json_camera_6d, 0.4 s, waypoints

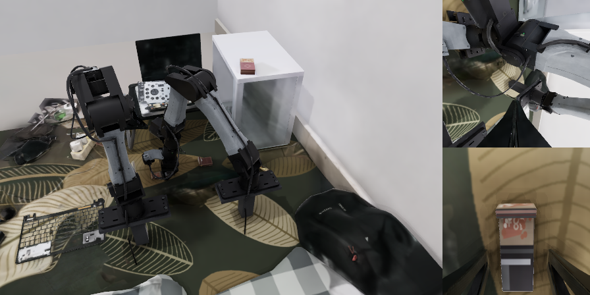R -231 100 1262, -28 77 57, -32 -63 70, 65. L -254 -71 1009, 70 35 62, 64 -69 -34, 0. Camera 942, 1 -74 -67
{"right": {"position": [-0.231, 0.100, 1.262], "rotation": [-0.905, -0.016, -0.425, -0.319, -0.634, 0.704], "gripper": 0.065}, "left": {"position": [-0.254, -0.071, 1.009], "rotation": [-0.303, -0.636, 0.710, 0.644, -0.686, -0.339], "gripper": 0.000}}

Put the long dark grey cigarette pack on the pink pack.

{"right": {"position": [-0.231, 0.101, 1.261], "rotation": [-0.904, -0.017, -0.426, -0.319, -0.637, 0.702], "gripper": 0.031}, "left": {"position": [-0.254, -0.071, 1.009], "rotation": [-0.302, -0.636, 0.710, 0.644, -0.685, -0.340], "gripper": 0.000}}
